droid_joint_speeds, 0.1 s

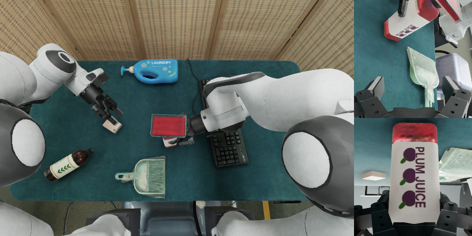R joints -20 22 27 -142 70 120 -22, 371 -4 95, -21 88 -42, -97 -23 0, 51. L joints 8 23 4 -115 -31 88 52, 424 203 162, -55 -62 -56, -70 -3 72, 75. Camera 142 -23 861, 37 -1 -93, -2 -100 0

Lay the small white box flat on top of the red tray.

[0.00, 0.00, 0.00, 0.00, 0.00, 0.00, 0.00, 0.86, -0.08, -0.18, -0.02, -0.14, 0.34, 0.42, 0.35, 0.11]
